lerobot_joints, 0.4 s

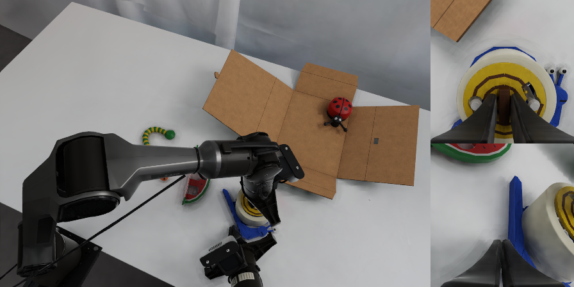R joints 60 113 -22 47 -54 -34, 202 -18 19, 71 44 -54, 68 -61 40, 0. L joints -43 120 -91 0 59 -6, 283 -40 68, 9 -9 -99, -70 -71 0, 12. Camera 26 -50 732, 45 20 -87, 41 -91 0
{"right_j1.pos": 60.0, "right_j2.pos": 112.5, "right_j3.pos": -22.4, "right_j4.pos": 47.4, "right_j5.pos": -53.9, "right_j6.pos": -33.6, "right_grip.pos": 0, "left_j1.pos": -42.9, "left_j2.pos": 120.1, "left_j3.pos": -91.4, "left_j4.pos": 0.3, "left_j5.pos": 59.4, "left_j6.pos": -5.5, "left_grip.pos": 12}

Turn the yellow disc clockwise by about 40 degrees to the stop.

{"right_j1.pos": 60.0, "right_j2.pos": 112.5, "right_j3.pos": -22.4, "right_j4.pos": 47.4, "right_j5.pos": -53.9, "right_j6.pos": -33.6, "right_grip.pos": 0, "left_j1.pos": -42.6, "left_j2.pos": 119.9, "left_j3.pos": -91.0, "left_j4.pos": -0.8, "left_j5.pos": 59.0, "left_j6.pos": 5.5, "left_grip.pos": 12}
